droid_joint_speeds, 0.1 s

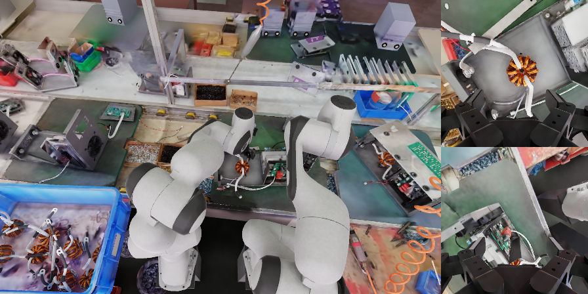R joints -13 -46 -7 -139 -6 93 56, 280 -331 370, -1 -2 -100, -87 49 0, 85. L joints 13 -7 -47 -135 -7 132 -47, 412 -83 174, 3 -3 -100, -46 -89 1, 85. Camera -193 14 1195, 54 0 -84, 2 -100 1

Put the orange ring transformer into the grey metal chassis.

done
